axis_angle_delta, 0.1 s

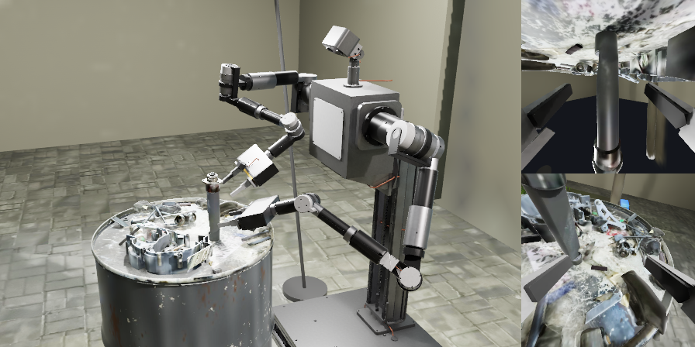R 457 13 145, 82 -4 -57, 5 -99 15, 82. L 500 127 81, 72 -60 -34, 64 77 0, 82. Camera 953 1677 824, -32 -88 -34, -94 34 0

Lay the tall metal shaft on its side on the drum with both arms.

right position: 1.2 4.1 1.2; rotation: 0.78 -0.61 0.18 5.8; gripper: 8.2
left position: 0.0 0.0 0.0; rotation: -0.94 0.23 -0.26 0.1
